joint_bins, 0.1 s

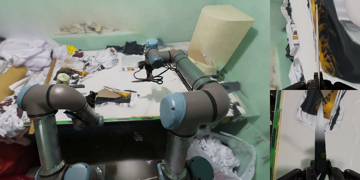R joints 95 -70 80 -100 -90 90, 618 -112 230, 0 0 -100, 99 10 0, 26. L joints 89 -50 130 -233 -107 286, 616 344 76, 85 -31 -43, -37 26 -90, 3. Camera -82 15 930, 65 -1 -76, -5 -100 -2

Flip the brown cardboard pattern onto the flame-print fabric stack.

128 128 128 128 128 128 0 128 128 128 128 128 128 0
